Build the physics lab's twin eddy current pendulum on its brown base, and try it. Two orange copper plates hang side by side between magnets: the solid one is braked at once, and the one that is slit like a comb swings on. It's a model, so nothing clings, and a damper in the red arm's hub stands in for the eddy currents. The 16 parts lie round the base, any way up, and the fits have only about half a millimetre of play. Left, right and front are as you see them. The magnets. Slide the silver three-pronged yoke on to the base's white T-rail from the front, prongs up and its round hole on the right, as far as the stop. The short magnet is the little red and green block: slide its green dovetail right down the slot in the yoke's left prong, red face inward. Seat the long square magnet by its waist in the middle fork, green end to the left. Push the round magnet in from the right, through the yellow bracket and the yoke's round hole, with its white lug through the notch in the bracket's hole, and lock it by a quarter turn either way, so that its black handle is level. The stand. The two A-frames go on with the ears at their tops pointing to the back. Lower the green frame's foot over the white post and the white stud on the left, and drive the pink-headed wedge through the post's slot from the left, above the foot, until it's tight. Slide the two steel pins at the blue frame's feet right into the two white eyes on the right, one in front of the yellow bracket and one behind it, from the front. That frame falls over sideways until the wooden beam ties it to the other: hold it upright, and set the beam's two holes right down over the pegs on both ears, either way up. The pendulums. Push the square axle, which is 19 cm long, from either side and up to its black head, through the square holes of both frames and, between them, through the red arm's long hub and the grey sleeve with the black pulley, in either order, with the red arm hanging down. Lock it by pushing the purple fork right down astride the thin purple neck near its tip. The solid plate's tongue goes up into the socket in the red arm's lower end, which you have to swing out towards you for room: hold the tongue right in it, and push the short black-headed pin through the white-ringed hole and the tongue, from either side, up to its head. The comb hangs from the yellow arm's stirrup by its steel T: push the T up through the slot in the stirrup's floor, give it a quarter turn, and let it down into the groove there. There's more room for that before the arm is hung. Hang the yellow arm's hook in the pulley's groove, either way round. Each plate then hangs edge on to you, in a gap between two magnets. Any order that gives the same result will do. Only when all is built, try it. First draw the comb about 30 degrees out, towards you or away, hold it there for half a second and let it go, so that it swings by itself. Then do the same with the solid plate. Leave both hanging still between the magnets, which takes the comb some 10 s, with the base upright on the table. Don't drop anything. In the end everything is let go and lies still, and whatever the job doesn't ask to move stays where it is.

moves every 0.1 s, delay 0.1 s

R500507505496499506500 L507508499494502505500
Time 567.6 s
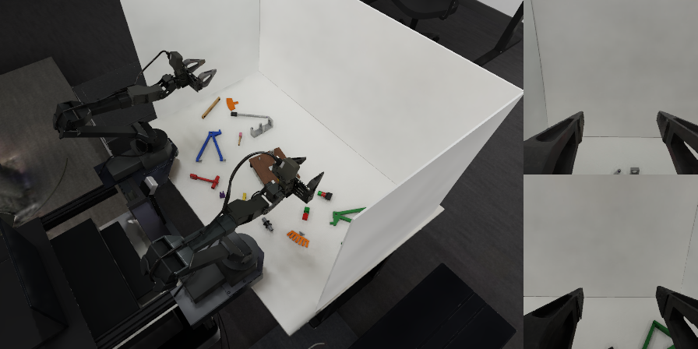C554 R541718414574504567567502425067 L453711526579496561561500421067

R500513510492497513500 L513516498488504511500
R498519515488496521500 L518522493481506517500
R496521517484495525500 L520525489477507522500
R491522514482496528500 L516526483475506525500
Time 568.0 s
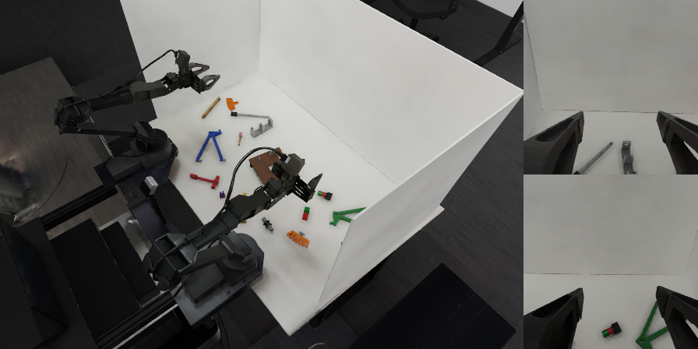C554 R540725416570525567568505427067 L457720525580519557559496419067

R486521510480496528500 L511527479474505526500
R481518503478497527500 L503522476476504528500
R479515498477498527500 L497520474477504529500
R475510492476499527500 L489514472478503530500
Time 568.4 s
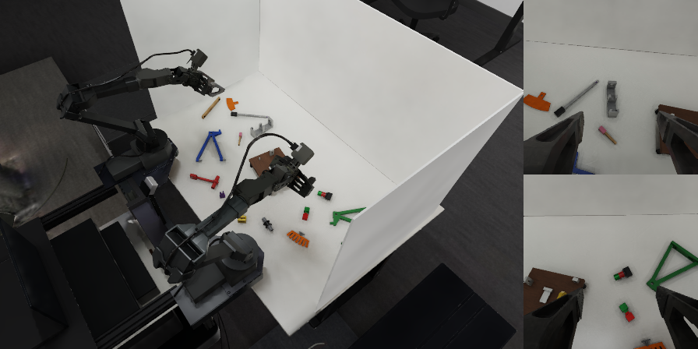C554 R535734418552564557569510428067 L460732518569561540558488419067

R473505488476500526500 L484510469479502531500
R472498483476501524500 L478503469481501531500
R471494480475501523500 L473497469483500532500
R475489481478501519500 L474491474487500528500
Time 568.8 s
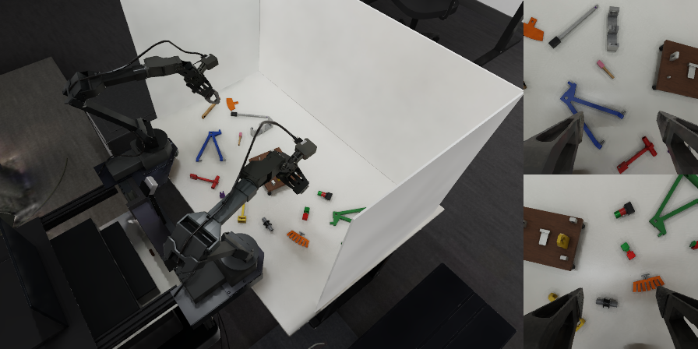C554 R525737413527591533565508425067 L453737507539590519562490422067

R478488483481501515500 L476488478490500523500
R488489491490501508500 L486489488495500513500
R495492497496501503500 L494492495498500505500
R500494500 L500493500
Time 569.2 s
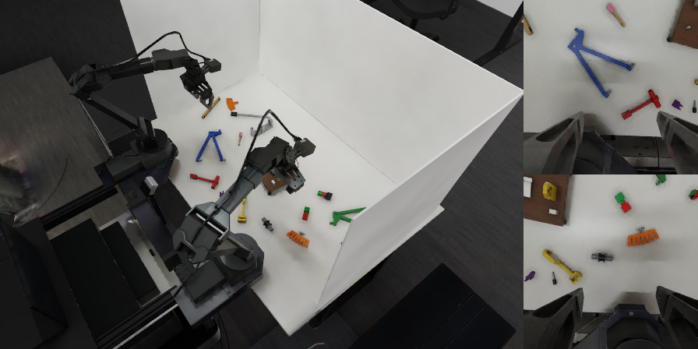C554 R518735407510599513564503423067 L445736500513599508564497423067

R501494501 L501494500
R501495502 L502494500
R501495502 L502494499
R501496501 L501495500
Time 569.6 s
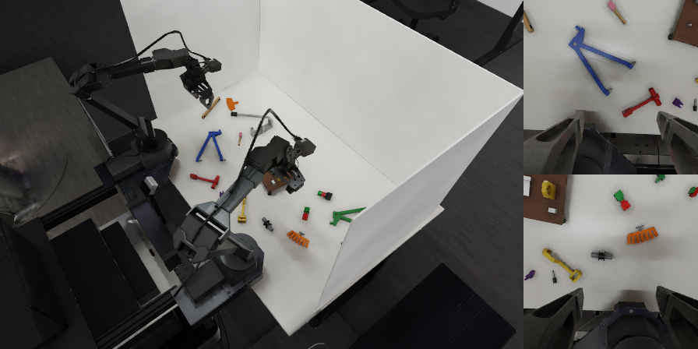C554 R518735407510599512563503422067 L445736500513599507564498423067

R500497501 L500496500
hold
hold
hold
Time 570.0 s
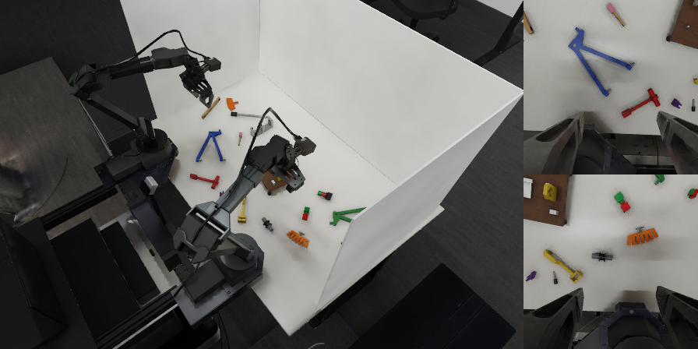C554 R518734408511599513563503422067 L445735500514599508564497423067

hold
R509504508502500498500 L511504507502500498500
R519507516504500496500 L521507513503500495500
R527510523505500494500 L529511521505499494500
R532512525505501493500 L532512525505499493500
R534512526506501493500 L532512527506499493500
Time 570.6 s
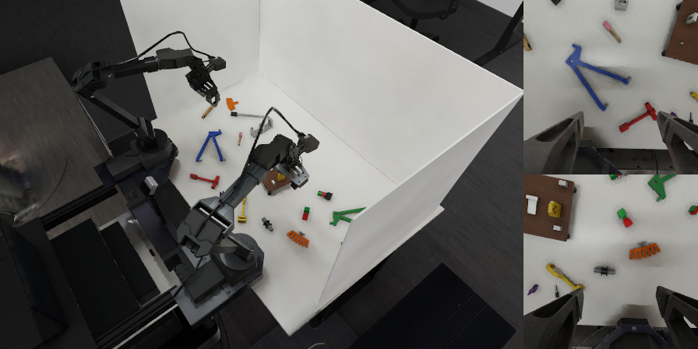C554 R524736414515597517563504423067 L453737504519597511564496423067

R534512524506501493500 L531512527506499493500
R532511521505501493500 L528512525506500494500
R527510517505501494500 L523510522505500495500
R523508514504500494500 L519508519504499496500
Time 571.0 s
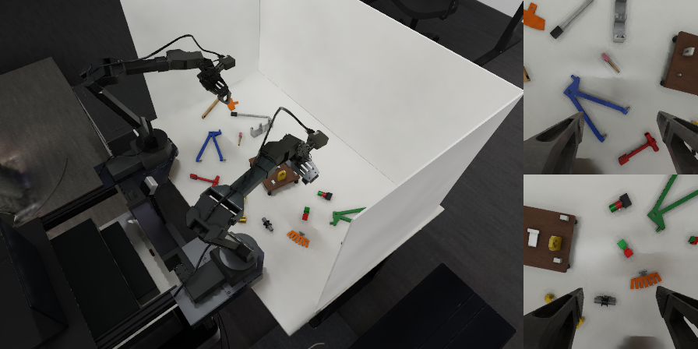C554 R534741422522595523563504422067 L463741512527595517563496423067

R518505510503500496500 L513506514503499497500
R514504507502500497500 L510505512502500497500
R513503506502501497500 L509504511502500497500
R512503504502501497500 L508504510502499498500
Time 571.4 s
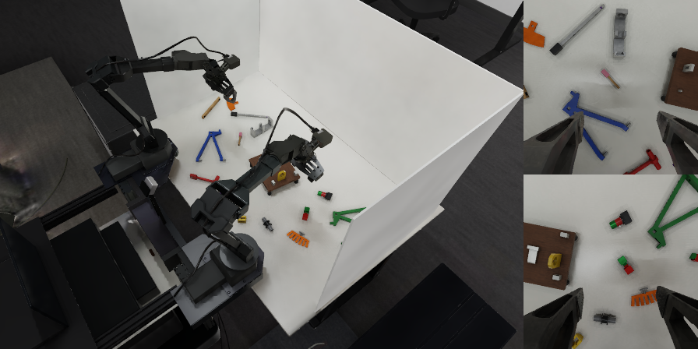C554 R539743426526593526564504423067 L468744517530593520563496423067

R511502504502500497500 L507503509
R511502504502500498500 L506503509502499498500
R511502503502501498500 L505502509
R510502503 L505502508502499498500
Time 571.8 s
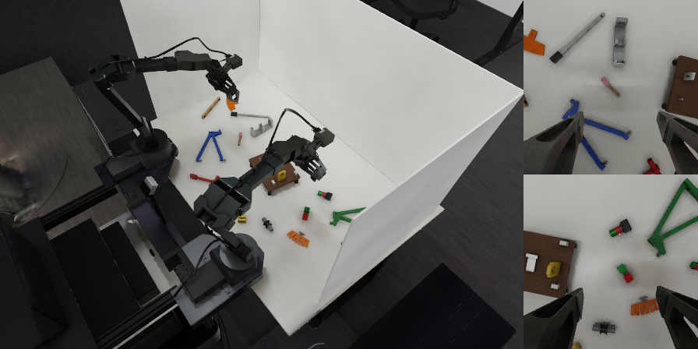C554 R542745428528592528564503423067 L471745519532592522563496423067

R508500502 L503503506
R505500500 L501501505
R504499499 L500501504
R504499498 L499500503
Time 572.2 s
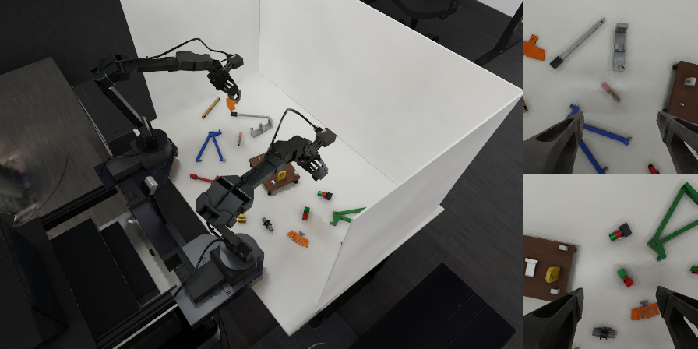C554 R543745429529591528564504423067 L472745520533591523563496423067

R504499498 L499500503
R504498498 L499501502
R502498499 L500500502
hold
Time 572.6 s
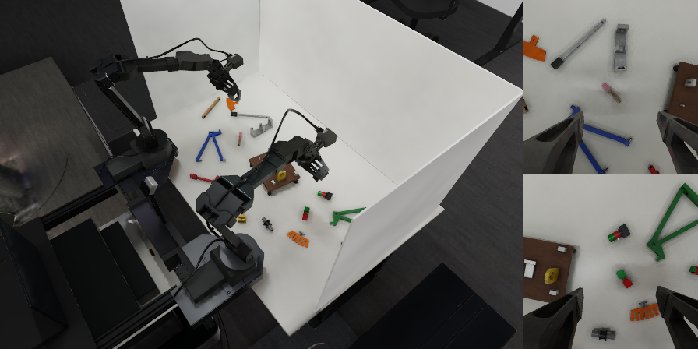C554 R544745429529591528563504423067 L472745521533591523563496423067

hold
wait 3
L504507503496495500463
L508514506493489501463
L514525510488479502476
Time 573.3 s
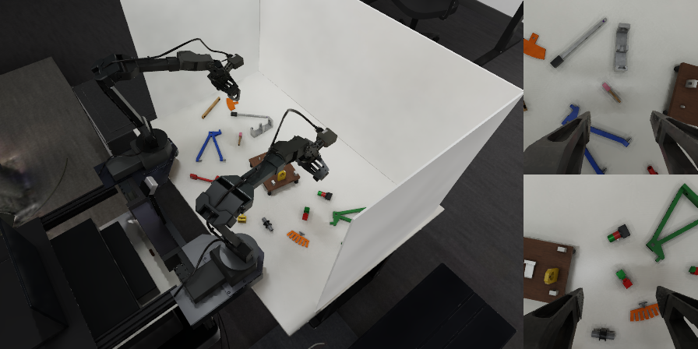C554 R544745429529591528563504423067 L473747521532592522566495425046

L518531513485473503494
L521536514483469503500
L522538515482468503500
L523539514481467503500
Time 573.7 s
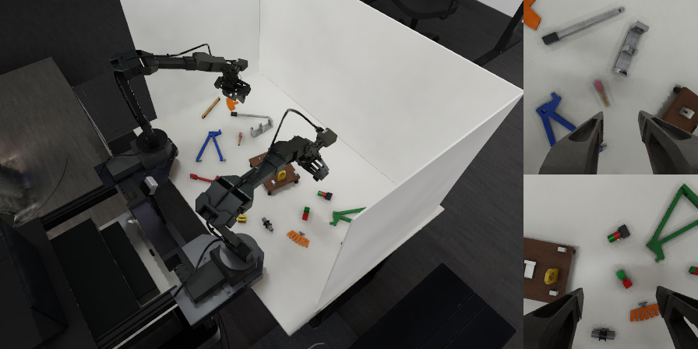C554 R544745429530591528563504423067 L479759526523596514588486454031

L523539513481467503500
L522541512482466503500
L522540511482466502500
L523540511483466502500
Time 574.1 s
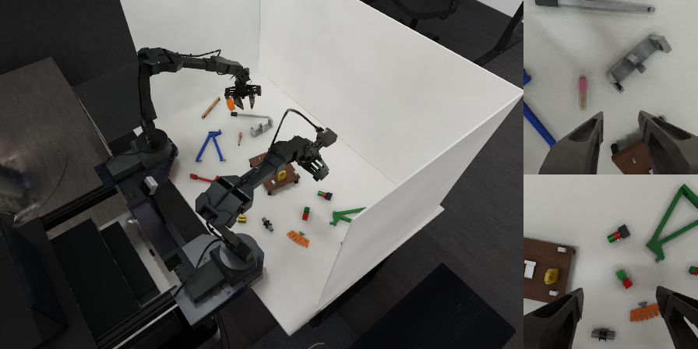C554 R544745429530591528563504423067 L486774530516599500599484498031

L523539511483466502500
L524538511483467503500
L523536510484467503500
L520528508487473502500
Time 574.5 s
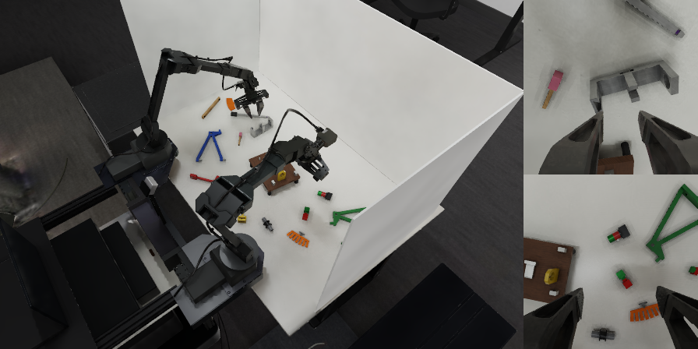C554 R544745429530591528563504423067 L494790534515598487591492542031

L517521506489479501500
L511508503493489500500
L505500501497495499500
L502495500
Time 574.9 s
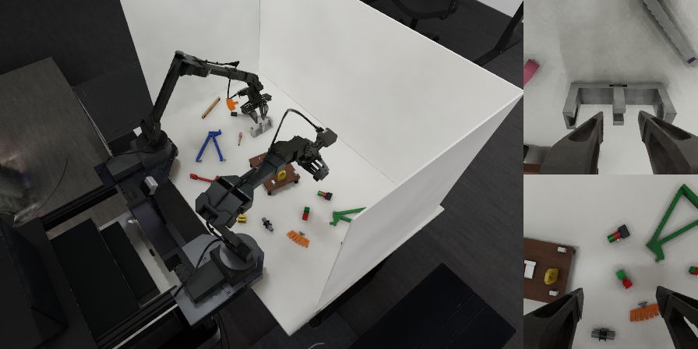C554 R544745429530591528563504423067 L499798536517596479579500561031

L501495499
L500495498
L500495498
L500495499
L501495499
L500495500
L500496500
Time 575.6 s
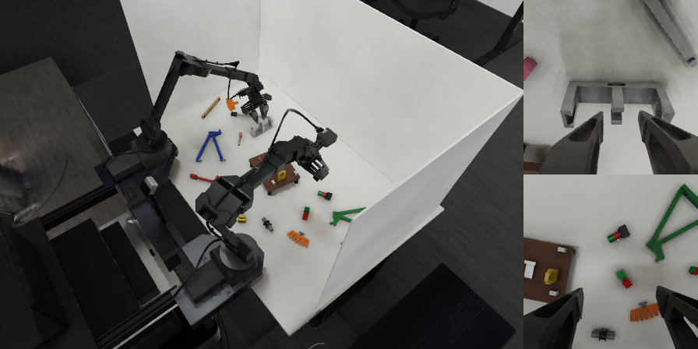C554 R544745429530591528563504423067 L499798536518596479578499562031

L500497500
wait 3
L501507498
L502514496
L502518495
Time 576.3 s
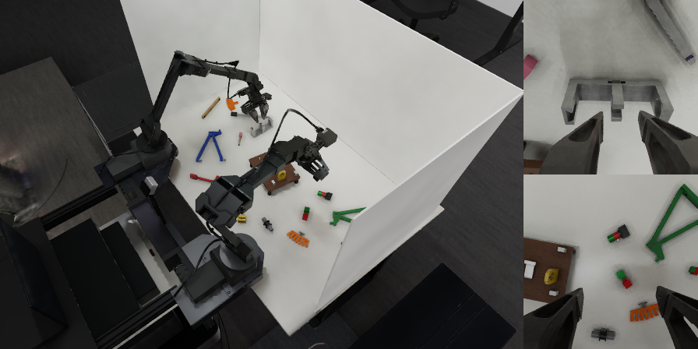C554 R544745429530591528563504423067 L499797536518596479578499563031

L502521493
L501520493
L500519492499502502500
L500518492
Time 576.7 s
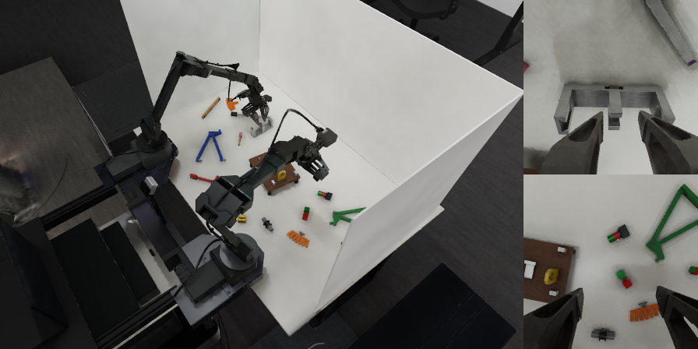C554 R544745429530591528563504423067 L500801536519596480577498563031

L500518492
L500518492
L500516493
L499513494
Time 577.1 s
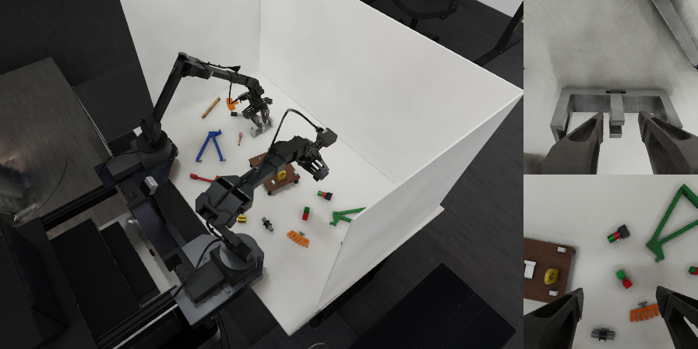C554 R544745429530591528563504423067 L501803535519596480577498563031

L499511495
L499510495
L499510495
L499510495
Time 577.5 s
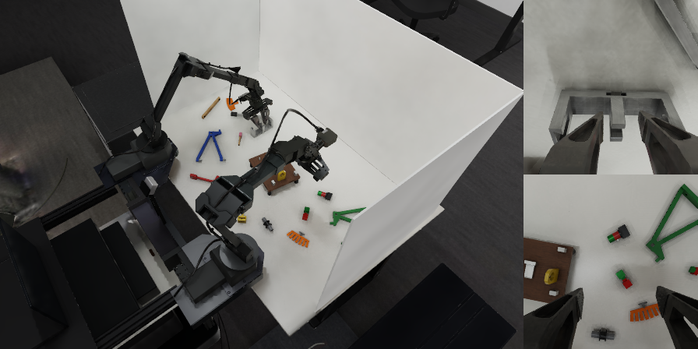C554 R544745429530591528563504423067 L501805535519596480577498563031

L499507496
L500503497
hold
hold
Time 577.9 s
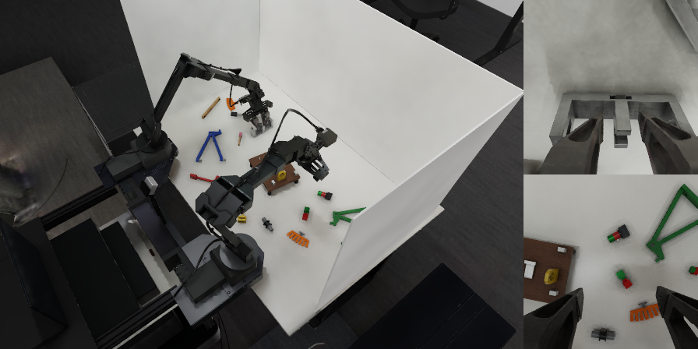C554 R544745429530591528563504423067 L500806533518596479578499562031

hold
L499501499499500500469
L500500500500500500469
L500500501500500500483
L500500501500500500490
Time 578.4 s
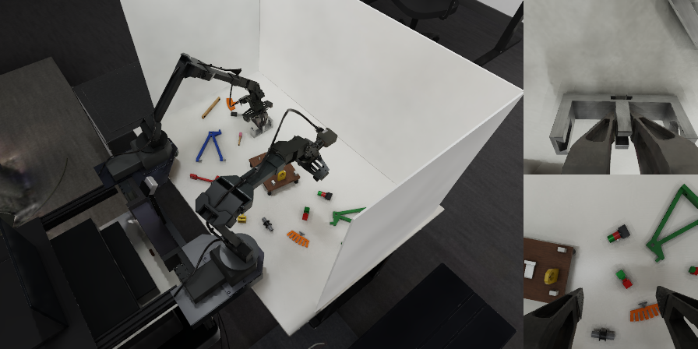C554 R544745429530591528563504423067 L500807533518596479578499562011

L500500501500500500490
L500500501500500500490
L500493501
L500487501
L500474501
L501463502
L504467503
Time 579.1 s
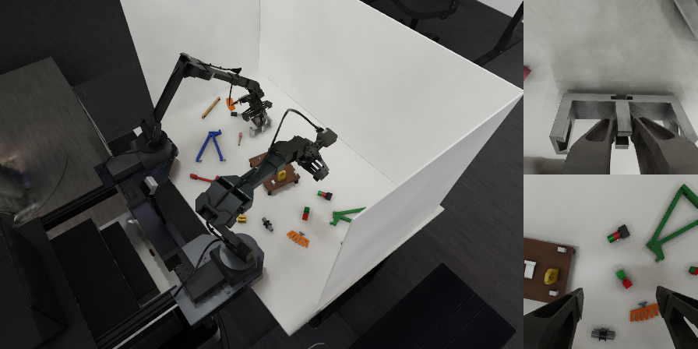C554 R544745429530591528563504423067 L499804532516596477579502561011

L504477503
L505485504
L505487504
L506486504502499498490
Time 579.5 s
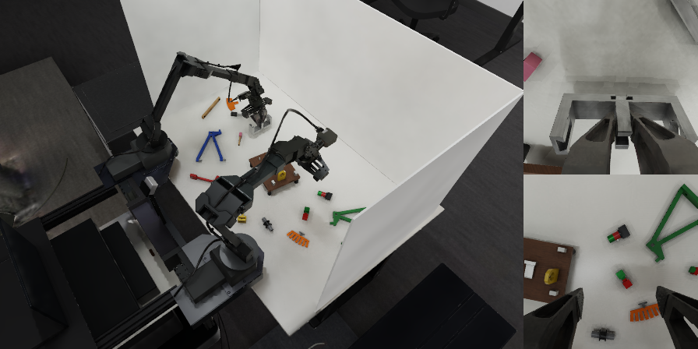C554 R544745429530591528563504423067 L499801532515596477579502561011

L506486504502499498490
L505489503
L504494502
L502497500
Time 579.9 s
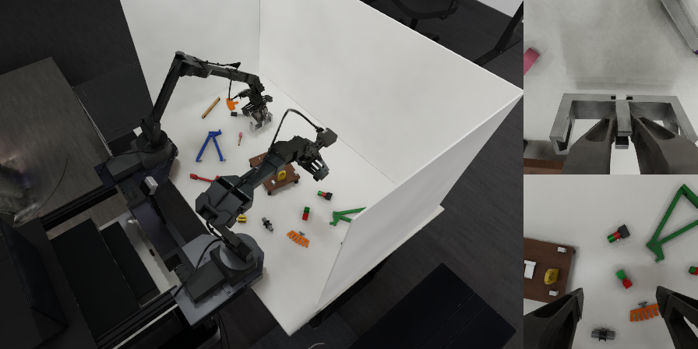C554 R544745429530591528563504423067 L500798533517596479579500562011

hold
hold
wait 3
L499495492501505499490
L498489483502511499490
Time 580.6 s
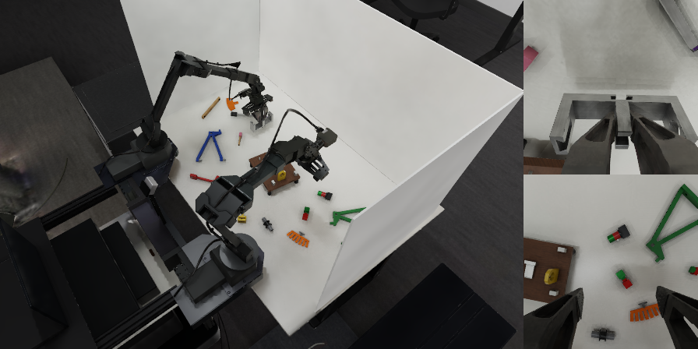C554 R544745429530591528563504423067 L500797533517596479579499562011

L498483466502521499490
L496480455503528500490
L497479447503533500490
L497479444503534500490
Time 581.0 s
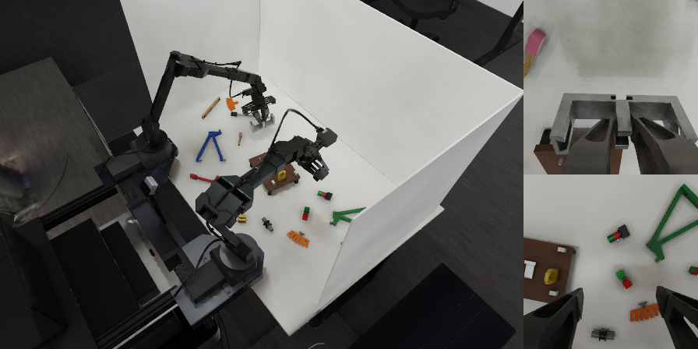C554 R544745429530591528563504423067 L501790523514597479592495540011

L496484444502535501490
L496487445502536501490
L495493446501536502490
L493497447501535502490
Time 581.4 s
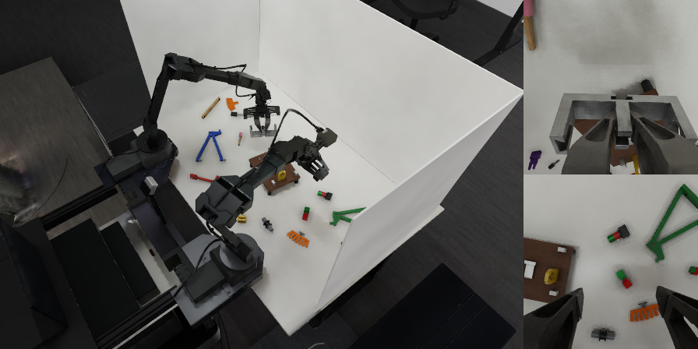C554 R544745429530591528563504423067 L502782504506597478600493497011

L491502449500535503490
L490506451500535504490
L489513455500535505490
L490518457500536506490
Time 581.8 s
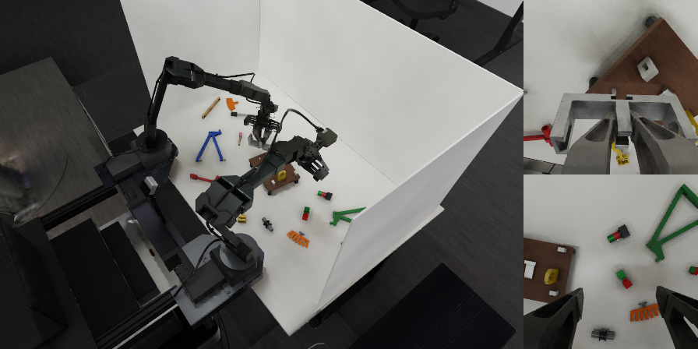C554 R544745429530591528563504423067 L500781486494597478589495455011

L494526460500535506490
L497530461499534506490
L502532466499530504490
L506531471500526503490
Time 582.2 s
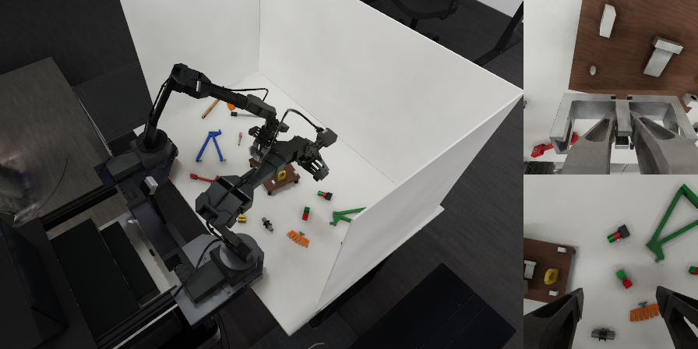C554 R544745429530591528563504423067 L499787472482597483563498422011

L510525485500516502490
L512518495500509502490
L507513502500503502490
L502511503
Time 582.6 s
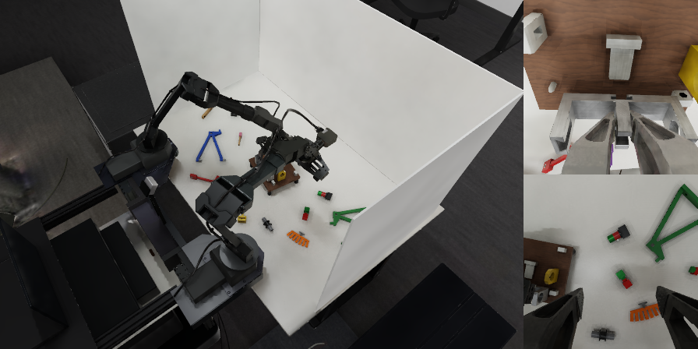C554 R544745429530591528563504423067 L503792465479597487547498412011

L499509503
L498509503
L497509503
L497509503
